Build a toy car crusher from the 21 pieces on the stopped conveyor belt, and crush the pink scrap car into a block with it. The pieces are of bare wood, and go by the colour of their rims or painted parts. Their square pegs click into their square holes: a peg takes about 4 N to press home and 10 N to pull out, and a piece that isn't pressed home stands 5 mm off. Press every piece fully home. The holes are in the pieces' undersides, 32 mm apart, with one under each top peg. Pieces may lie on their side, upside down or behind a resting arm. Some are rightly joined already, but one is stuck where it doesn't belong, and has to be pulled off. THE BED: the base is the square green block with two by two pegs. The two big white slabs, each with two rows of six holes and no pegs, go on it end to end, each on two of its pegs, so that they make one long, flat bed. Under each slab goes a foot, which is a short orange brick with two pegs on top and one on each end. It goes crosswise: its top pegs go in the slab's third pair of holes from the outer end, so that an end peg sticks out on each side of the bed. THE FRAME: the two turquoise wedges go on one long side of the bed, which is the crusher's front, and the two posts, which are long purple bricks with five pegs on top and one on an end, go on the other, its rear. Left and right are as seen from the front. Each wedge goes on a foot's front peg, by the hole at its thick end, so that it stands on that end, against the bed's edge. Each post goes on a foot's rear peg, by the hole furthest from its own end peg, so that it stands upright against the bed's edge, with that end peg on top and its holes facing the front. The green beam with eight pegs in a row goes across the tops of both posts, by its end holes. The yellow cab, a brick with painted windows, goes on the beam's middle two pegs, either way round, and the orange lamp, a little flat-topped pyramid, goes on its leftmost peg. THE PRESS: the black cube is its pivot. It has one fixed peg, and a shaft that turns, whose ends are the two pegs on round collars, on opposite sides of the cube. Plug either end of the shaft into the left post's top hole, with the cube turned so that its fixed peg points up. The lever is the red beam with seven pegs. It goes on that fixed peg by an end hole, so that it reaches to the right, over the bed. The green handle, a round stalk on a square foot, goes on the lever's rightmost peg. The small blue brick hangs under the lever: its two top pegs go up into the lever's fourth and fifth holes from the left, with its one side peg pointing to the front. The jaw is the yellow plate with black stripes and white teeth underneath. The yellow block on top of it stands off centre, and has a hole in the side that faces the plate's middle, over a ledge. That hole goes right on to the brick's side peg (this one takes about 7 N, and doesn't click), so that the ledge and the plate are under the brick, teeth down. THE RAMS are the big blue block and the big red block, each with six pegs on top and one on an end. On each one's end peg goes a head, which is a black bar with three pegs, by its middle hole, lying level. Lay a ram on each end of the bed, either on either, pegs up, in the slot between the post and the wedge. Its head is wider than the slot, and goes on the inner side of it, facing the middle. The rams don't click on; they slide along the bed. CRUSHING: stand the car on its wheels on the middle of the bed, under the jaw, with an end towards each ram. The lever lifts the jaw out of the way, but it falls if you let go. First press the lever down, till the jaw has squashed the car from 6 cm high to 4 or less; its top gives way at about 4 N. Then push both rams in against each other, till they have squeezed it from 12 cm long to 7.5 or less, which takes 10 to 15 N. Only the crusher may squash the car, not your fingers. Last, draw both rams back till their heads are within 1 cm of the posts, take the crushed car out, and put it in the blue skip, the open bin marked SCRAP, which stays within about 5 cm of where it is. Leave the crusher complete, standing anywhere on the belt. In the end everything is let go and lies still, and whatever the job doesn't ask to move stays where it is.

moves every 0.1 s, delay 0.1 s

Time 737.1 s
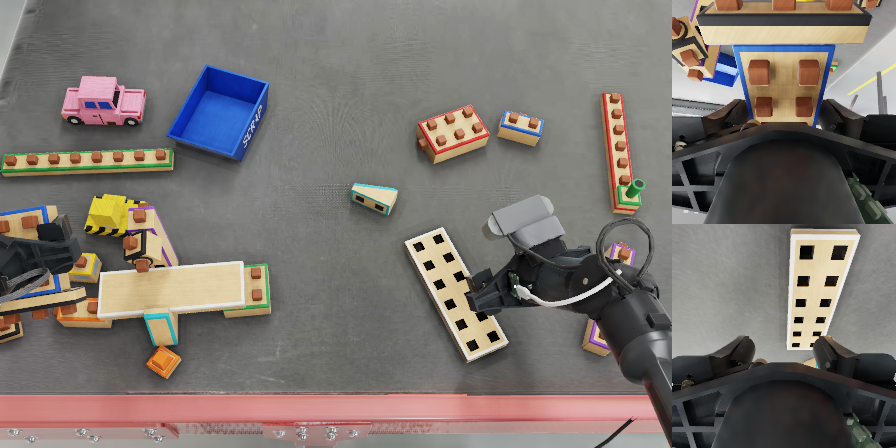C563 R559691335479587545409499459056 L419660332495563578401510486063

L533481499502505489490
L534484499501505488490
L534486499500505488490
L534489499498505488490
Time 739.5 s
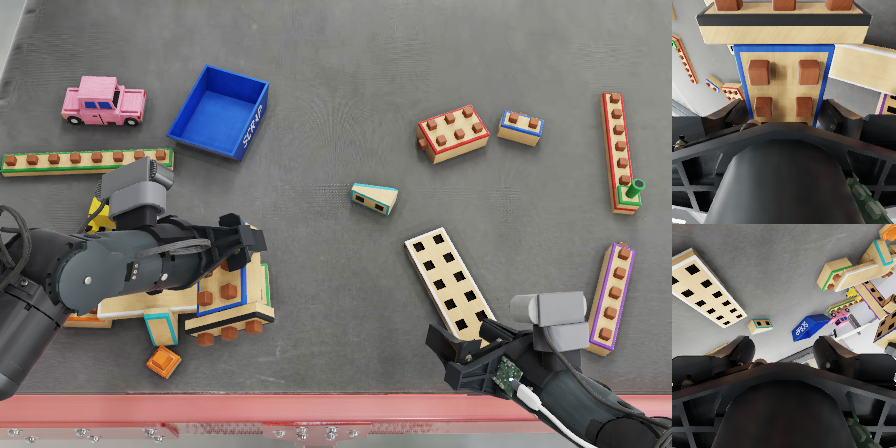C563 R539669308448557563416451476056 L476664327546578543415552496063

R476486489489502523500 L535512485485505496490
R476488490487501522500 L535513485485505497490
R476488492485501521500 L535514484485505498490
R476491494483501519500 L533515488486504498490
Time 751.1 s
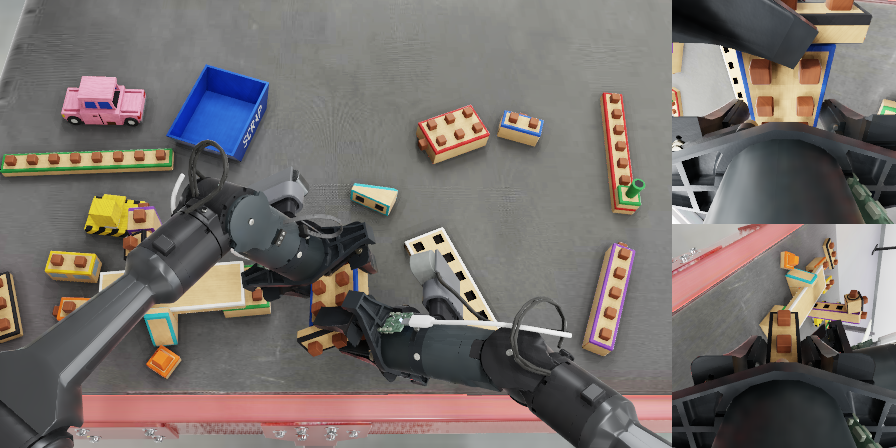C563 R504678309426559533448419526031 L506682327549587510415550485071

R500497500 L500503501
R500497501 L499505501
R500497501 L499504501
R500497501 L499504501
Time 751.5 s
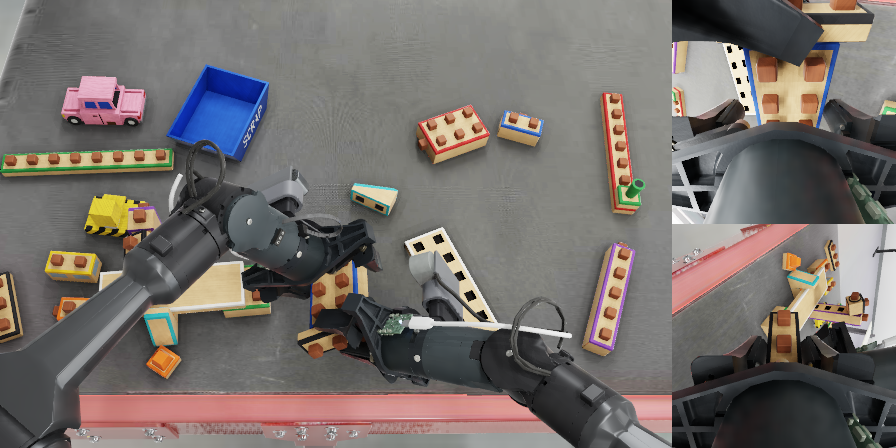C563 R504678309426559532447419526031 L507682327550586510415551485077

R500497501 L499504501
R500497501 L499505501
R500497501 L499505501
R500497501 L500504501
R500497501 L499504501
R500497501 L499504501
R500497501 L500504501
R500498501 L499504501
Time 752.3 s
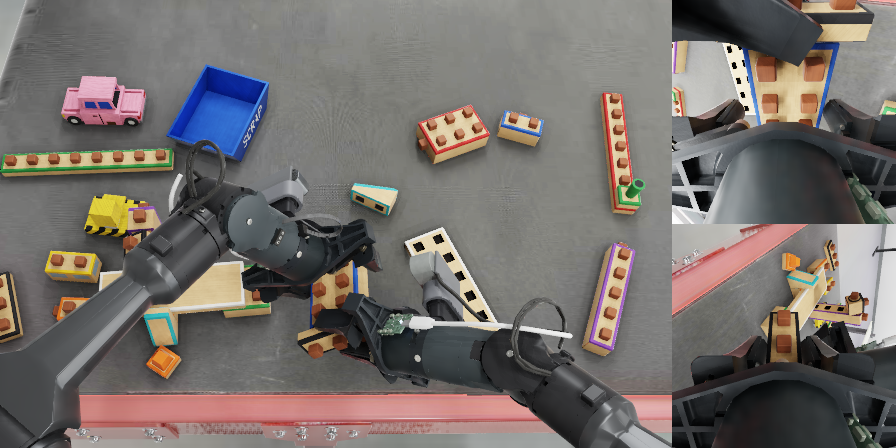C563 R504678309426559533448419527031 L507682327550586510415551485077

R500498501 L499504501
R500498501 L500504501
L497498500
L494492500
R499498501 L491484499
L488478499501500500500
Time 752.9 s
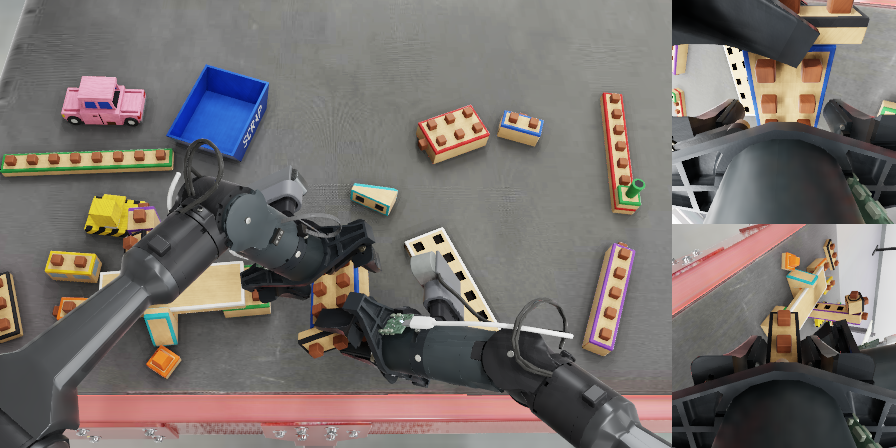C563 R504678309426559533448419527031 L506680326550586509415550485077

L487477500
L487479500
L488484500
L489487500
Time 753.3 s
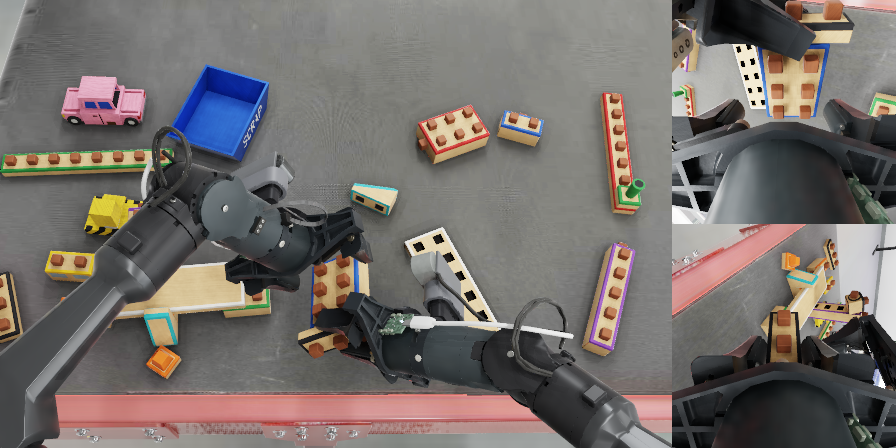C563 R504678309426559533448419527031 L503672326551586510416552486077

L493494501
L496499502
L498502502
L498503503
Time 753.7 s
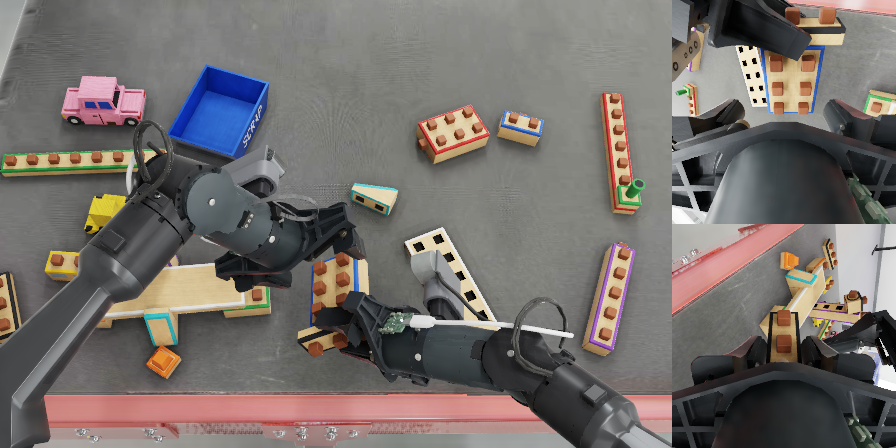C563 R504677309426558533448419527031 L501669325551586510415552486077

L498503503
L498503503
L499502503
L499502503
L499503502
L499503502
L499504502
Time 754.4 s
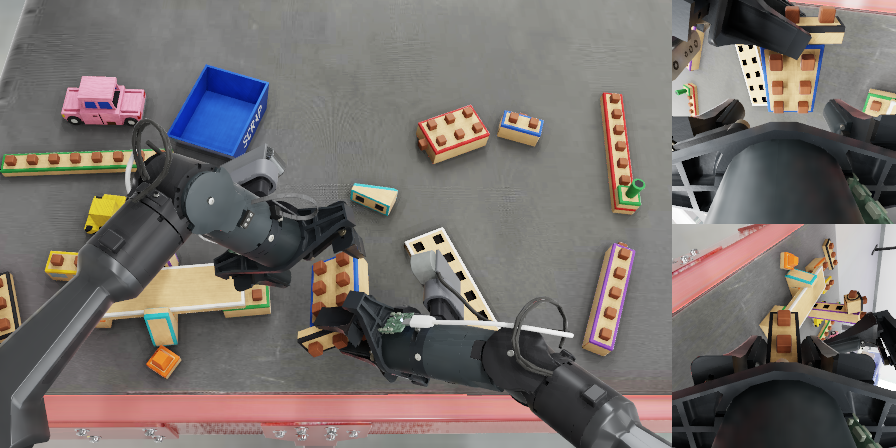C563 R504677309426558533448419527031 L501669325551586510415552486077

L499504502
L499504502
R502498499498501502490 L498502499499500501509
R504496498495503503490 L496502496499501500509
R506492496492504506490 L495500493499501500505
R508489493489505508490 L494500491499502499500
R511486491486506509490 L495499489499503498500
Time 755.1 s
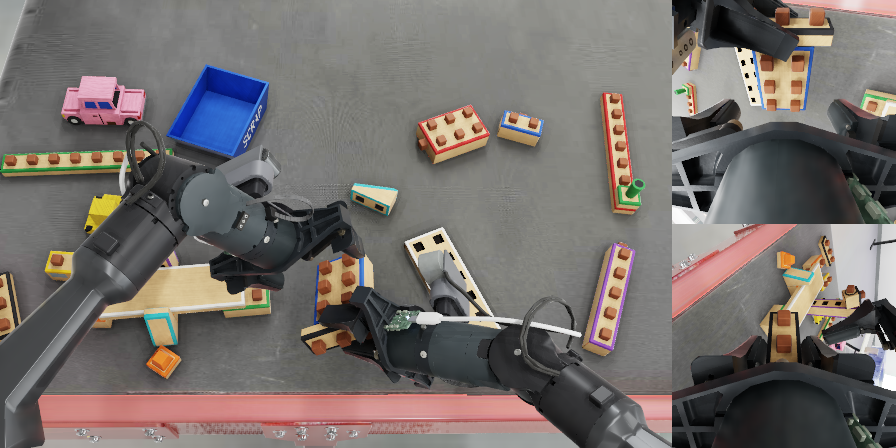C563 R506676309425558533452419534031 L499668324550586510415551486085

R514485489484508511490 L495500488499503498500
R518485486482509510490 L496500487498504497500
R520486484480509509490 L497500487498505496500
R527492481480509505490 L497500486498505495500
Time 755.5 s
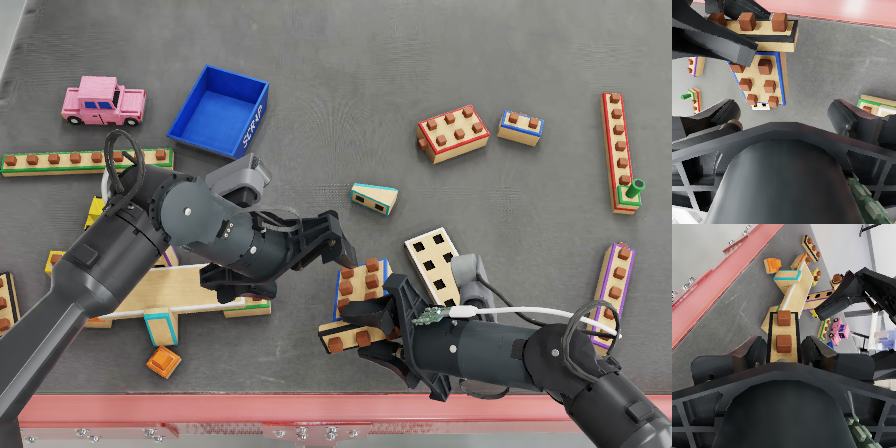C563 R512670306423556531466423554031 L497667320554584508417554488085

R532496479480510501490 L497500485498506495500
R534506481487507493490 L499501486498506495500
R533513484494504486490 L500501487497506494500
R525516492502499484490 L501502488497506493500
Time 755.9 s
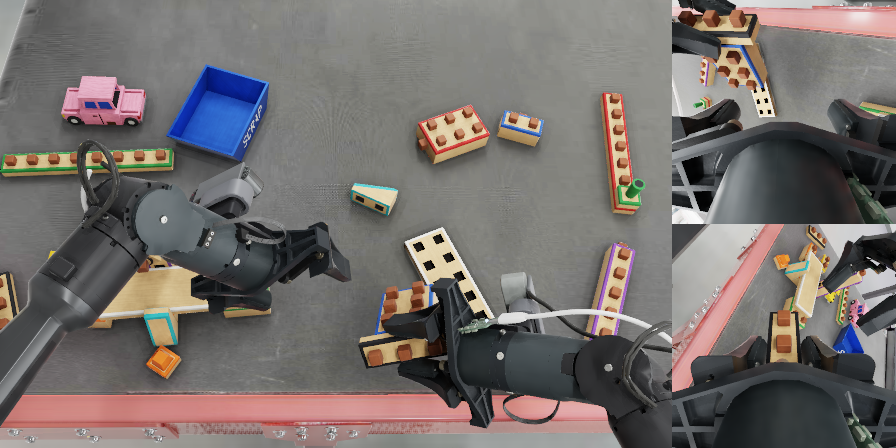C563 R524669301431565530466433566031 L496665316559581505419559493085

R517516499506495485490 L502502489497507493500
R509514505510492487490 L503501489497507492500
R505512507512490488490 L504501489497506492500
R501511509514489489490 L505501491497506492500
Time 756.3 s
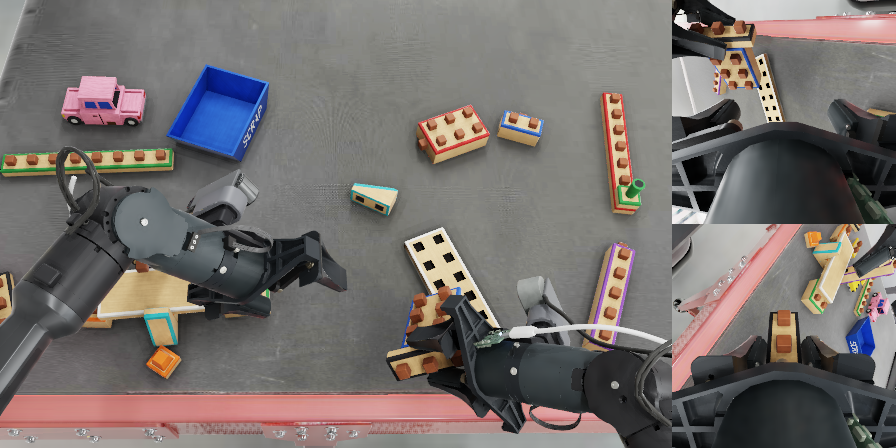C563 R530673301439572533450433554031 L496665313565576502424565497085

R499512510514489490490 L506502493497506491500
R497512510514489490490 L506502495497506491500
R496511511515488490490 L507501496497505490500
R495511511515488491490 L508501498497505490500
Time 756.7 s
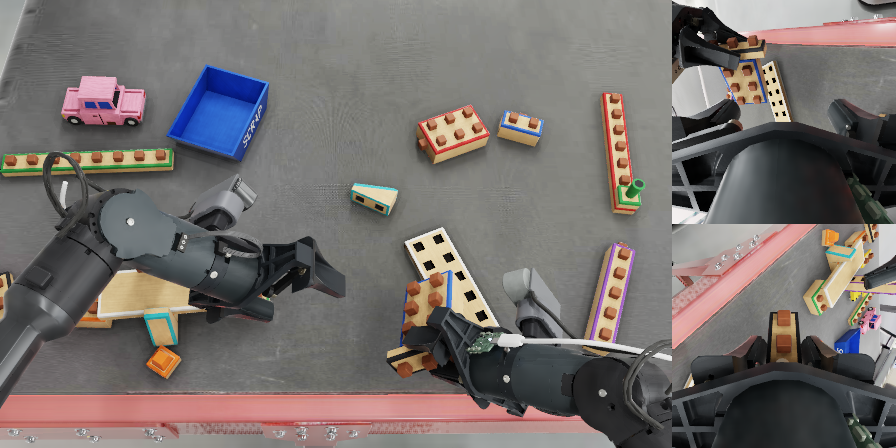C563 R529674303441572536437431536031 L496664313570571499429570501085

R494511512515488491490 L508501499497504490500
R493511513515488490490 L510501503496504490500
R492510514515489490490 L511503506495504489500
R492509514516489490490 L512504508495503489500
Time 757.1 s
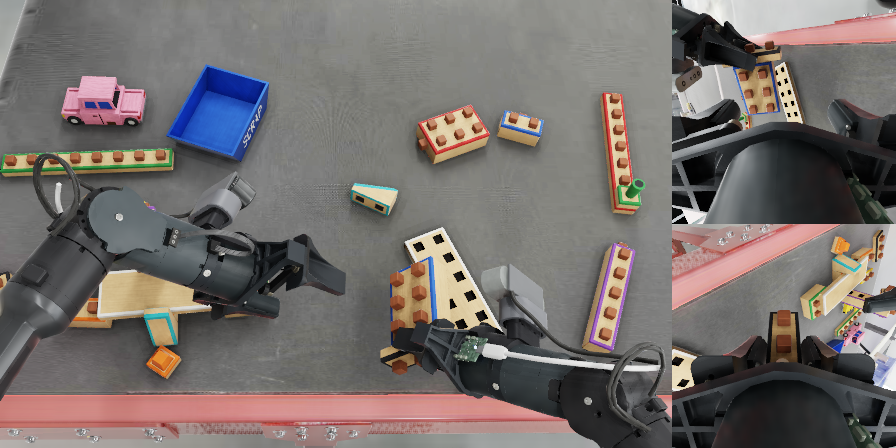C563 R527675305441570540426433510031 L498663314577564498436577505085

R491509513516489491490 L512505509495503488500
R490509513516488491490 L511505509495503490500
R489508513517488491490 L511505511495502491500
R489507511516489491490 L510506511495502492500
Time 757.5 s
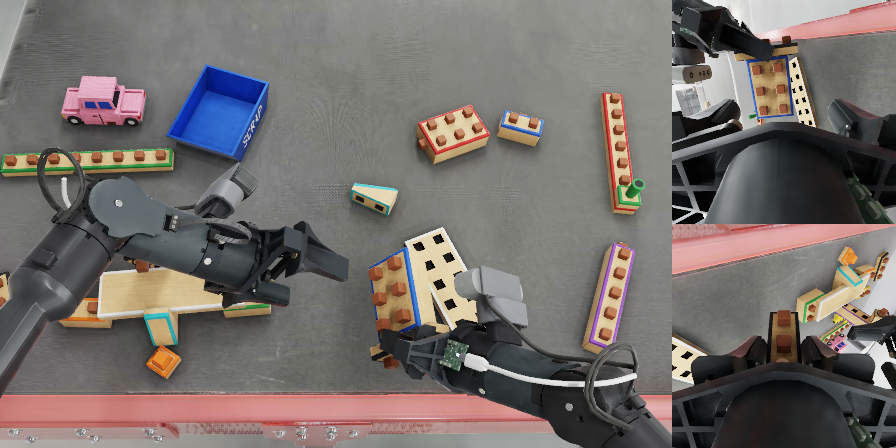C563 R523676307441568543421440486031 L500664318582557496443582505085

R490506510514491493490 L510504511496502493500
R492505509512493494490 L509502509497501494500
R493505509511494494490 L508502508497501495500
R493505508510494495490 L508502507497502495500
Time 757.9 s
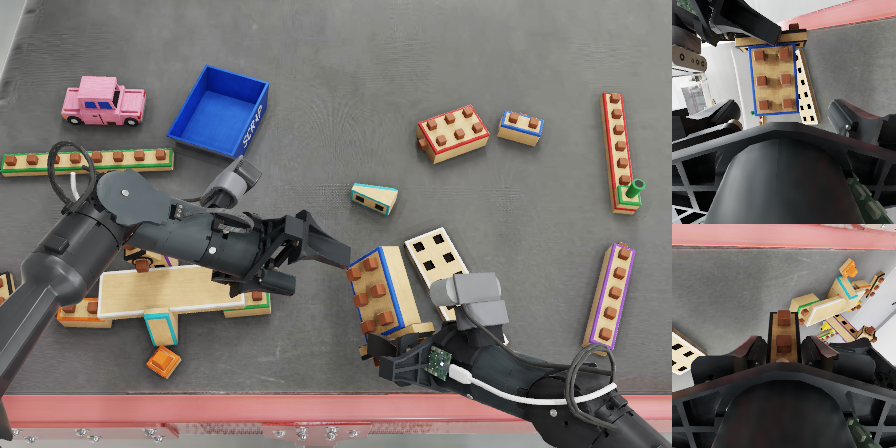C563 R520676307439566544421446471031 L501666321583555497445583505085

R494505508511494495490 L508502507497502495500
R495505508510495495490 L507502506497502495500
R496504508507498497490 L506500503496502495500
R498504508504500499490 L506499500496501495500
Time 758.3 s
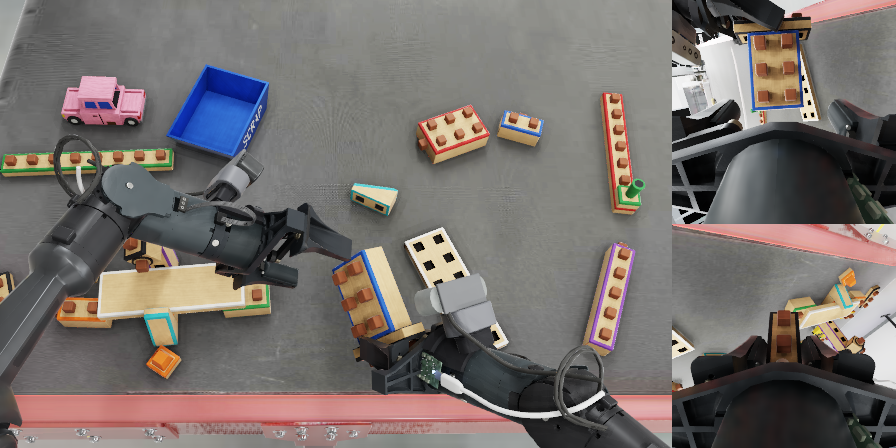C563 R518676307438565544422453459031 L501667324584554497446584506085

R500504508503501499490 L506498499496501495500
R501504508503502499490 L506498498496502496500
R501504508502503500490 L506499498496502496500
R501504508502503500490 L505499498496502496500
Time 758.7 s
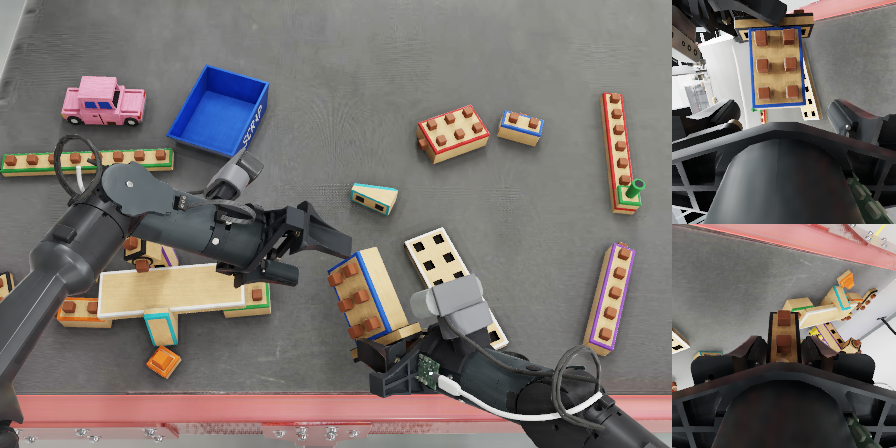C563 R517676307437564544422454457031 L501667325584554497446584506085

R501504508502503500490 L505499497496502496500
R501504508502503500490 L505499497496502496500
R501503508502503500490 L505499497496502496500
R501503508502503500490 L505499497496502496500
R501503508502503500490 L505499497496502496500
R501503508502503500490 L505499497496502497500
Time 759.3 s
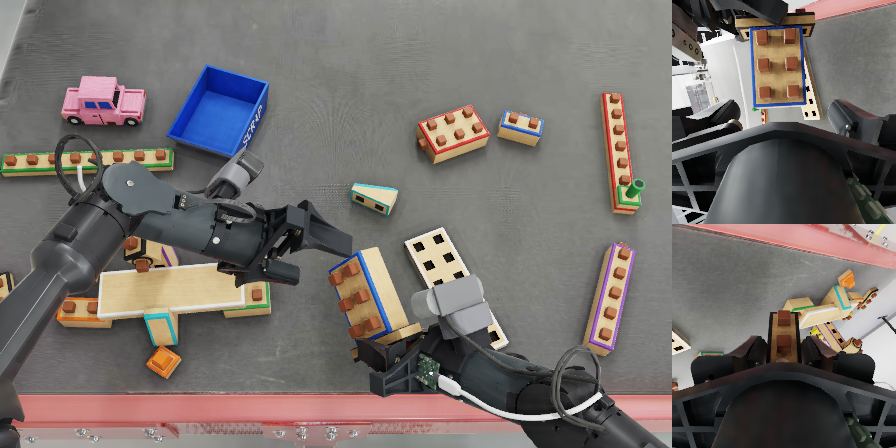C563 R517677307437564544422454458031 L502667325585552497448585505085

R501503508502502499490 L503499496497502498500
R501503508502502499490 L501499496
R501503508502502499490 L501498496
R501503508502502500490 L501498496
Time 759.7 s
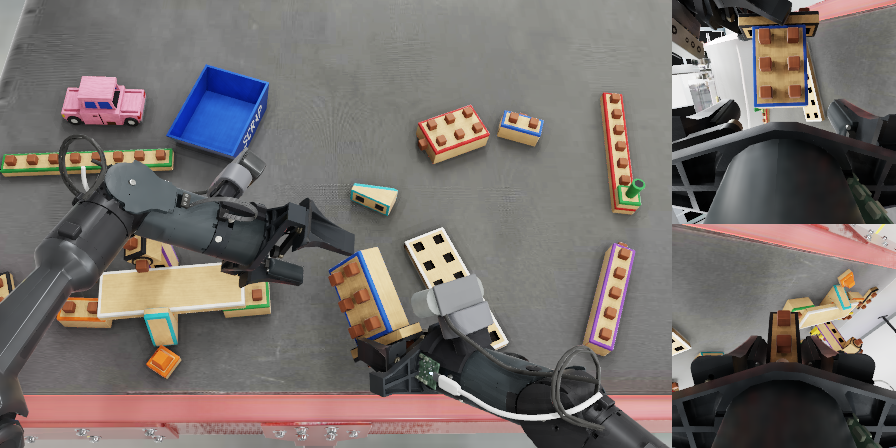C563 R517677307437564544422453458031 L502667325586551496449586504085

R501503508502502500490 L501499496
R500503508502502499490 L501498496
R501504507502503500490 L501498496
R501504508502503500490 L501498495
